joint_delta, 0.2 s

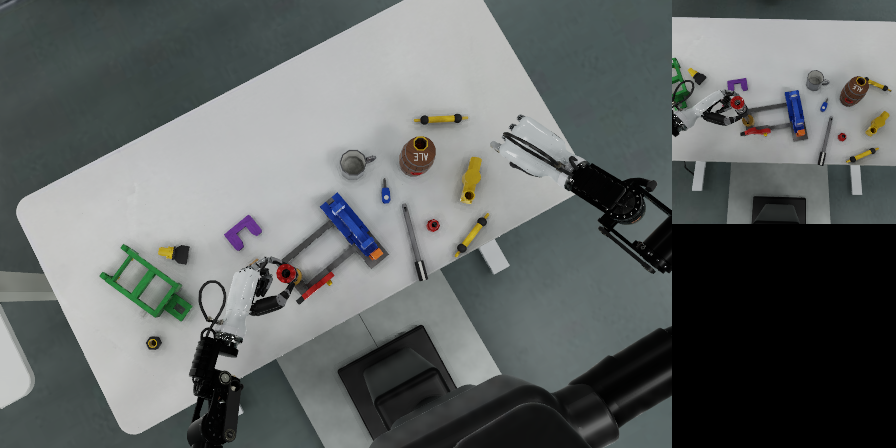R joints 36 -82 51 105 -103 18 6, 408 -352 254, 4 37 -93, 93 32 17, 27, tips -67 133 179, -67 175 195, -65 125 143, -84 131 131, -103 137 120. L joints -37 44 -28 -78 56 -4 -16, 418 121 140, -12 -98 -17, 99 -13 0, 35, tips 38 109 195, 41 177 210, 45 124 155, 66 127 146, 87 134 139. Camera 343 54 1395, 9 -5 -99, -48 -88 0

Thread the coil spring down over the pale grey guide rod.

R500500500500500500500502t500500500i500500500 L501497501504502501497465i500500500
